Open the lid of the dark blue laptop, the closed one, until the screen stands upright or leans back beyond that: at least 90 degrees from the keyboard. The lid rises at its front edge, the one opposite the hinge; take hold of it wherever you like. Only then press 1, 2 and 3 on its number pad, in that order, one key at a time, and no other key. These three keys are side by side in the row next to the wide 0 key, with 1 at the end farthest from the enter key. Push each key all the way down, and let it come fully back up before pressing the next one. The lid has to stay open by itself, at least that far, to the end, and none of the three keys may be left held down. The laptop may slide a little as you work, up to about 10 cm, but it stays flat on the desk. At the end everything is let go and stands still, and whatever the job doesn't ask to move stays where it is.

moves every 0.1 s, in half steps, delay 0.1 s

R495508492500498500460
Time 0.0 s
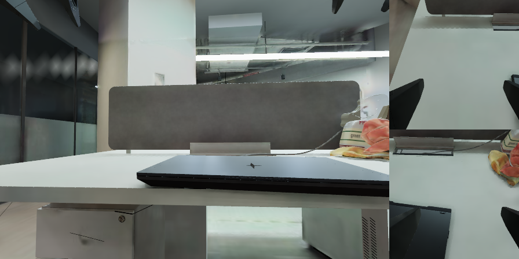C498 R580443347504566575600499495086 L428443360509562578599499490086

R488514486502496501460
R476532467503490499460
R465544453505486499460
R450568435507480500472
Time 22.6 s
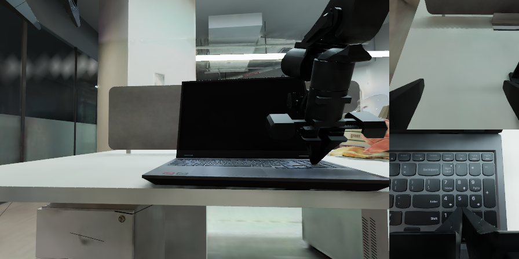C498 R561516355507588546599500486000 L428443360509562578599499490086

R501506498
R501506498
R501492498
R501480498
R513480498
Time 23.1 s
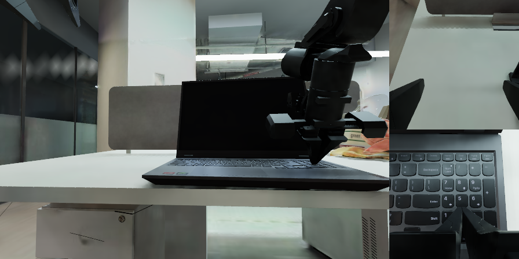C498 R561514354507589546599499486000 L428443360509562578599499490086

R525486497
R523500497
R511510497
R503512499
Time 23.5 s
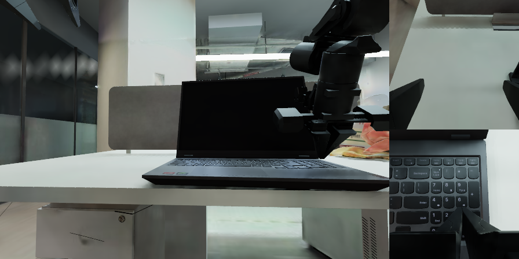C498 R565514354507588546599499486000 L428443360509562578599499490086

R503512499
R501512498
R501512498
R498510499
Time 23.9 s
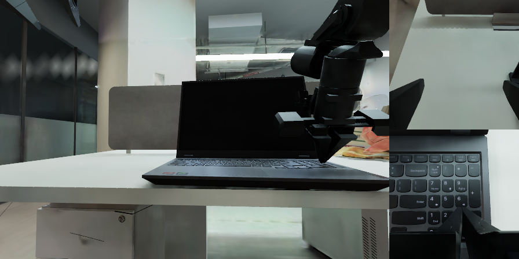C498 R565516354507588546599499486000 L428443360509562578599499490086

R498510499
R500508500
R501508498
R501506498
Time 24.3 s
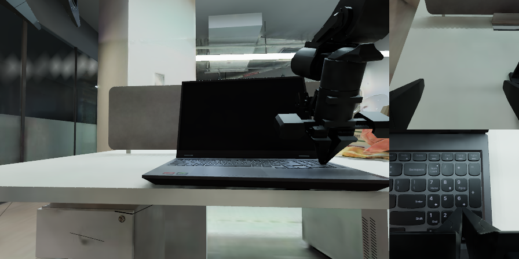C498 R565516354507588546599500486000 L428443360509562578599499490086

R501506498
R501486498
R499468497
R500474500
R500490500
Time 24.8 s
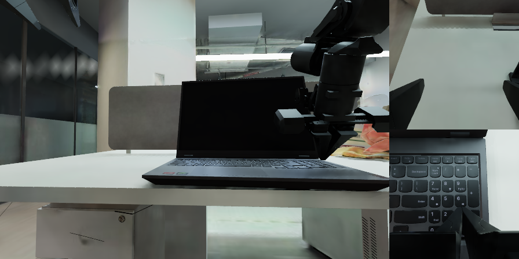C498 R565512354507589546599499486000 L428443360509562578599499490086

hold
hold
R500490496498500499540
R499478490500500500540
R497452475504500500540
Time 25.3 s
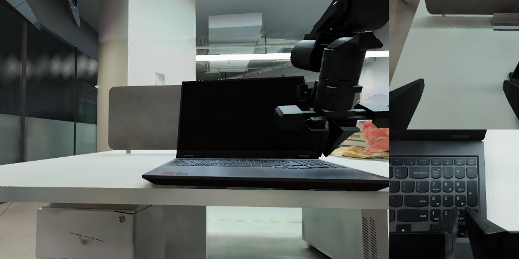C498 R565511353507589545599499486029 L428443360509562578599499490086

R495434457507500500540
R490422427515500498538
R488418407521500496527
R488434407521500496505
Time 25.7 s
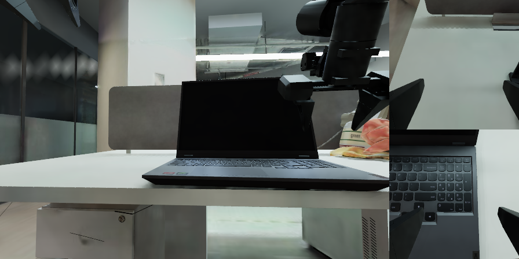C498 R562494338508583556599499487087 L428443360509562578599499490086

R491446418520500498500
R495468443514500499500
R497480463510502499500
R499490486
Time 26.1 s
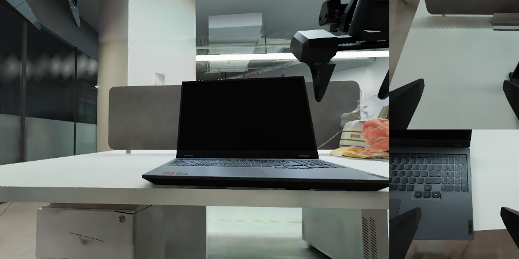C498 R561487328509577563599499487086 L428443360509562578599499490086

R500496496
hold
hold
hold
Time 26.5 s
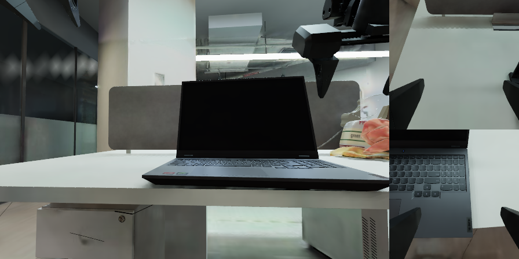C498 R561487328510577563599499486086 L428443360509562578599499490086

hold
hold
hold
hold
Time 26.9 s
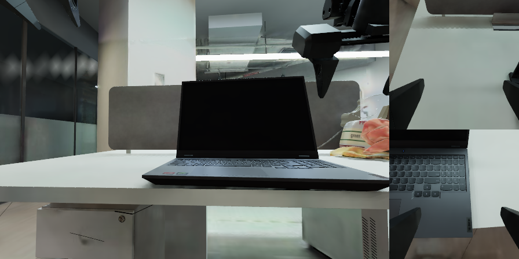C498 R561487328510577563599499486086 L428443360509562578599499490086

hold
hold
hold
hold
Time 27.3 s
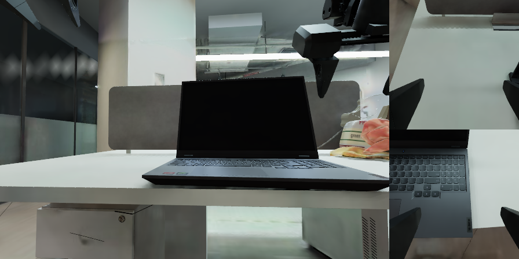C498 R561487328510577563599499486086 L428443360509562578599499490086

hold
hold
hold
hold
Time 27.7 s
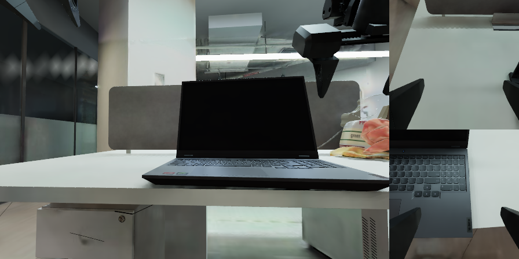C498 R561487328510577563599499486086 L428443360509562578599499490086

done
